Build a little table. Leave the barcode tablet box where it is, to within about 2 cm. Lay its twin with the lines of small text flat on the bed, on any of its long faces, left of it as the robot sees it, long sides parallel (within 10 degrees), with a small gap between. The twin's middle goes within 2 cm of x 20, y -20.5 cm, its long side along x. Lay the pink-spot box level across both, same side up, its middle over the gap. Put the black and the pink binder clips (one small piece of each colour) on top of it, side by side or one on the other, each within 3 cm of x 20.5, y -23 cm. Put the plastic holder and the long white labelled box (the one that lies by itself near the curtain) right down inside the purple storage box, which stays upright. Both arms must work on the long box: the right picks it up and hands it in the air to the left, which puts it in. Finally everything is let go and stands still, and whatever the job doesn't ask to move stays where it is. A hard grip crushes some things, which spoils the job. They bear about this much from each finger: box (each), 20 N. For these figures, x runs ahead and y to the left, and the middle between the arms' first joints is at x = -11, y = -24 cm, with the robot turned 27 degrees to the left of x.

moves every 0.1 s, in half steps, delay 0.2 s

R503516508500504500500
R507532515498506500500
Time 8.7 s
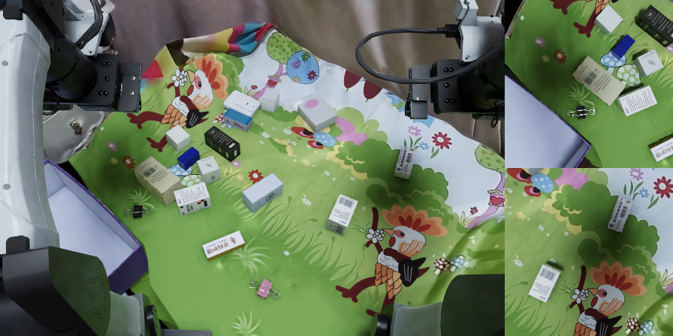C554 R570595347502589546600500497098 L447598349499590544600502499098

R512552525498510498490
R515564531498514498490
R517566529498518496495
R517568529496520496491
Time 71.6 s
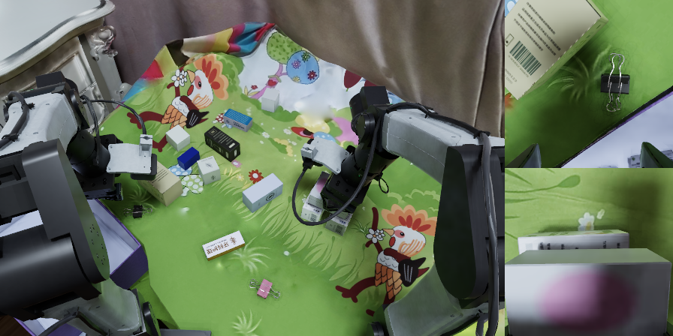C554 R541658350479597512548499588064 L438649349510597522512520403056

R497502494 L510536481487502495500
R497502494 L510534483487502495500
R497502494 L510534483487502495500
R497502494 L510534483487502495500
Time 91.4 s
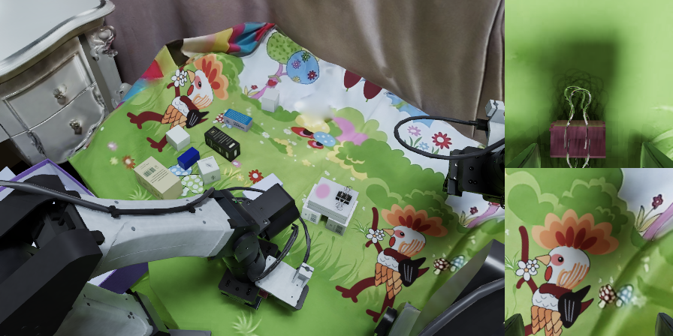C554 R589626333506595532597501477071 L506669306520598495459504409056

L513508511499500510493
L513508509501500508493
L511502509503500506493
L513498509
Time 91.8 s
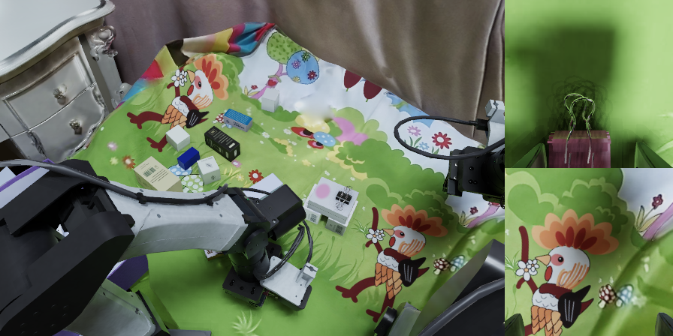C554 R589626333506595532597501477071 L506672306516598492459500409048

L513496509
L513496509
L513496509
L513496509
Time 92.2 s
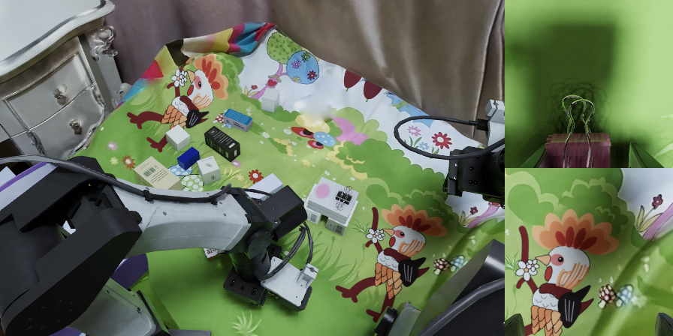C554 R589626333506595532597501477071 L506672307515599492459499409043

L509496507
L505498506
hold
hold
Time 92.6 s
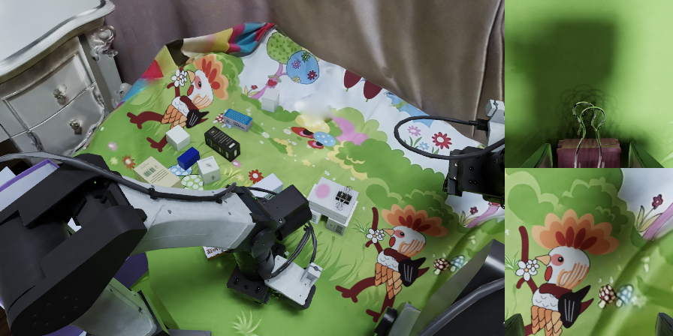C554 R589626333506595532597501477071 L508672308514599494459500409043

hold
hold
L500500500500500500495
L500500498500500500495
L500500498500500500493
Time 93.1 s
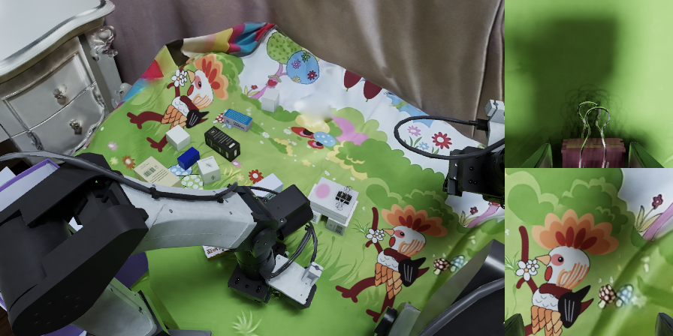C554 R589626333506595532597501477071 L508672308514599494459500409041

L500500500500500500493
L498500500500500500493
L498500500500500500493
L498500500500500500493
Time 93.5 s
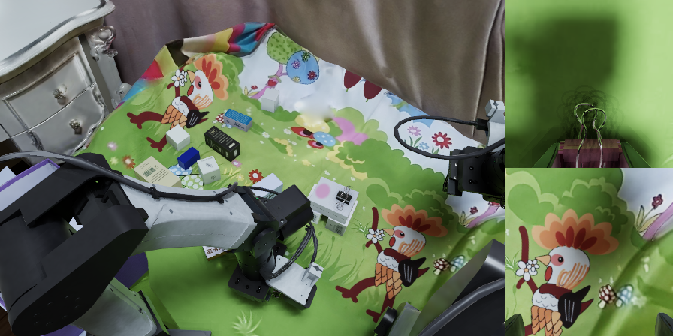C554 R589626333506595532597501477071 L508672308514599494459500409032

L500500500500500500495
L498500500500500500495
L498500500500500500506
hold
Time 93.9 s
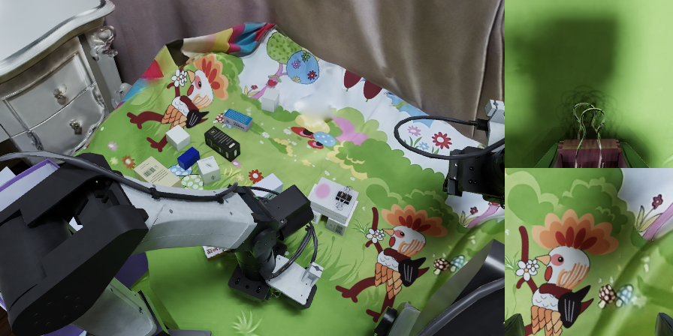C554 R589626333506595532597501477071 L508672308514599494459500409031

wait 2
L500500500
L500502500
L500494500502500496500
L500486500503500494500
L502470500509500485500
L500458498512500477500
L495446494515500470500
L493440493515502468500
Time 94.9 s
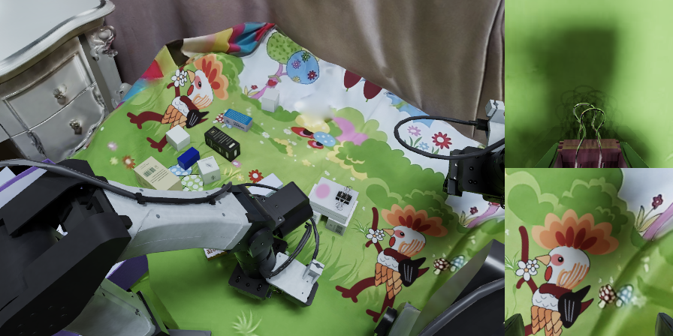C554 R589626333506595532597501477071 L509667309521598500459508409032

L500428500508502477500
L505420508501500490500
L520432522495486494500
L533440535497470490500
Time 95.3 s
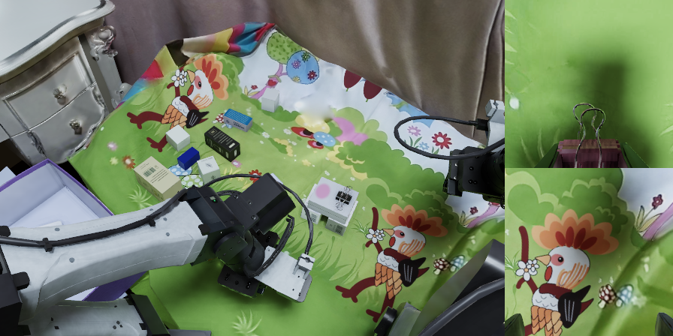C554 R589626333506595532597501477071 L507656308531595505461517409032

L530466537491456495500
L524478540488448497500
L527480548488444497500
L529482554490442497500
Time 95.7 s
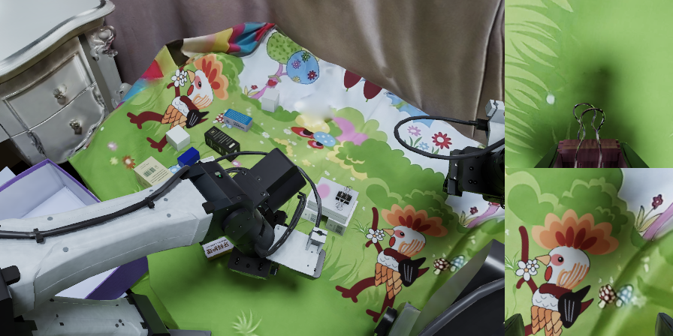C554 R589626333506595532597501477071 L513649313533594509473518405032

L529484556490442499500
L529484558490440499500
L530484560492440499500
L528484560492440499500
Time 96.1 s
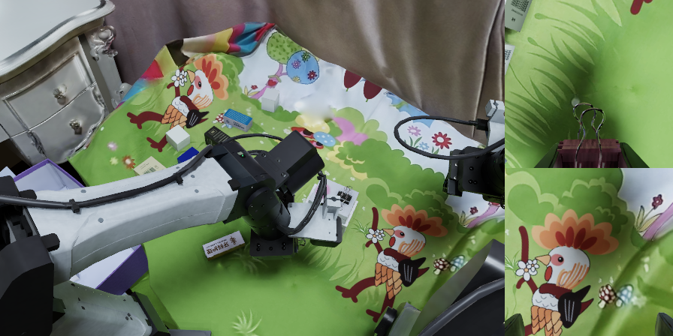C554 R589626333506595532597501477071 L518646321530595512502512401032

L526486560490440499500
L526486560490440499500
L526486560492440499500
L525486558492440499500
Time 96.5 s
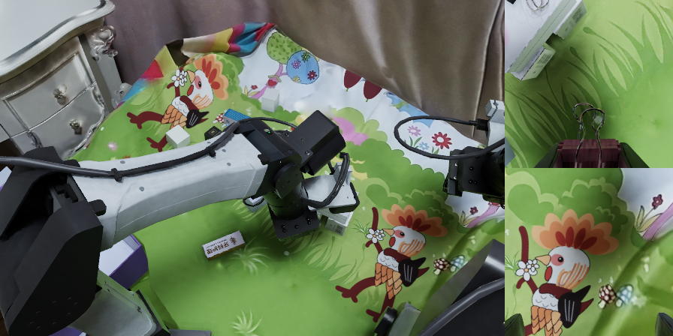C554 R589626333506595532597501477071 L524644329526595516529508405032

L526488560492440499500
L526488560492438499500
L526488562492438499500
L526488564492440499500
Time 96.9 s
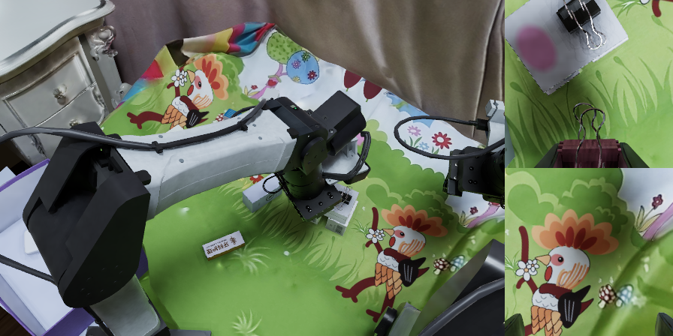C554 R589626333506595532597501477071 L530642336522596517554503416032

L526492564494440499500
L524498560494440499500
L519512552494444499500
L514522547494450499500
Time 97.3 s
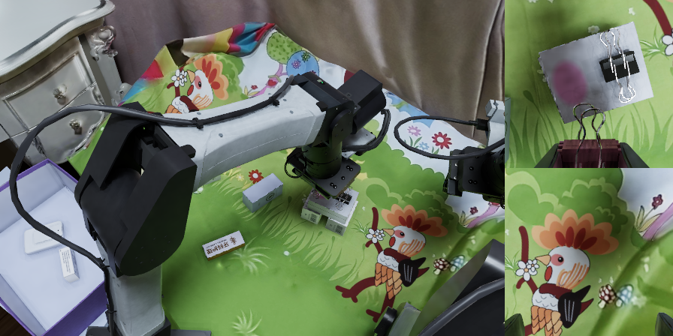C554 R589626333506595532597501477071 L535641345517597518575499434032

L505536534494464503500
L498540522495478507500
L496538516497486506500
L497532516499492506500
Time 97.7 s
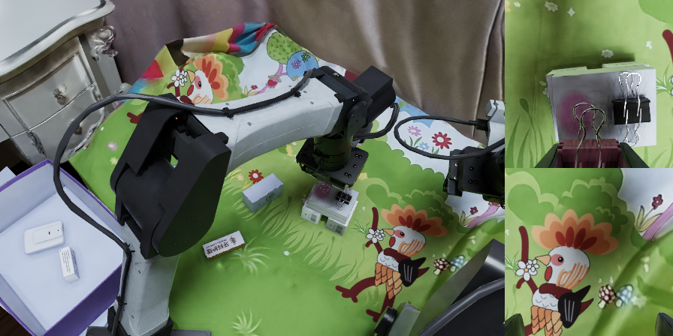C554 R589626333506595532597501477071 L538644348514598517585497448032

L497526516500494504500
L495522514500494504500
L495522514500494504500
L493526513499496506500
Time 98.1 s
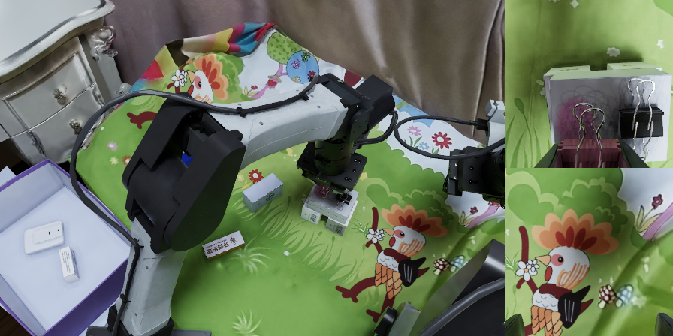C554 R589626333506595532597501477071 L538649349511598515587498450032

L493530513499496508500
L493530513499496506500
L495520513501496506500
L495512513
